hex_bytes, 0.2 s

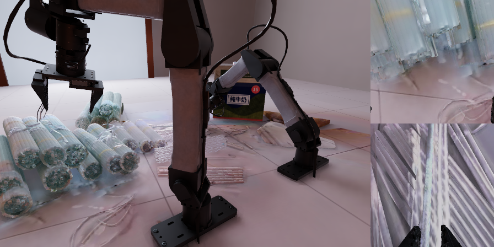R 18 350 1000, -79 58 -19, -24 0 97, 18. L -281 141 512, -27 95 14, 90 20 39, 93. Camera 383, 0 34 94, 100 0 0

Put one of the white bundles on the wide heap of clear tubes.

8D380676B7FA8037F7CB0800800800800800800000
